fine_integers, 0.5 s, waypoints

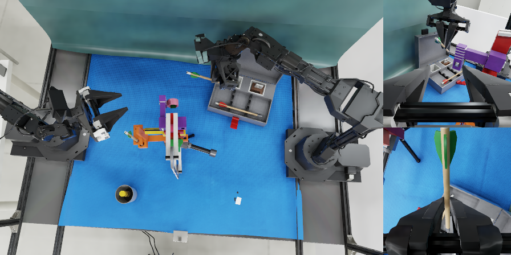R 179 -70 246, -18 35 -92, 97 20 -11, 5. L 41 183 346, 49 -87 -3, -85 -49 17, 41. Camera -195 -21 1047, 25 1 -97, 8 -100 1
17852,-7001,24591,-17647,-21193,-2245,499,4060,18349,34641,16391,-7753,14428,4141

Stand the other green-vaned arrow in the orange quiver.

15960,2128,34277,-12570,-20176,-4803,0,9442,13061,39738,15627,-8088,15755,4162
